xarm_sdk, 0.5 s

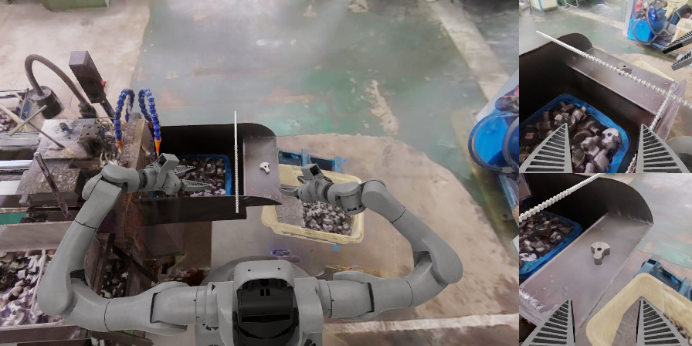R 474 -136 778, 56 42 -71, 55 -83 -5, 83. L 480 211 835, 41 -63 -66, -81 -59 5, 89. Camera -146 29 1850, 53 -4 -85, -4 -100 2
right.set_servo_cartesian([473.7, -136.3, 778.3, -176.0, -44.2, 30.7])
right.set_gripper_position(588)
left.set_servo_cartesian([480.1, 211.2, 835.0, 175.6, -48.5, -50.8])
left.set_gripper_position(628)

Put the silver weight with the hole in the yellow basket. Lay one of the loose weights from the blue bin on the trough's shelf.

right.set_servo_cartesian([555.2, -69.5, 802.7, -179.1, -28.8, 25.9])
right.set_gripper_position(496)
left.set_servo_cartesian([590.5, 208.8, 786.0, 175.4, -34.0, -62.8])
left.set_gripper_position(526)
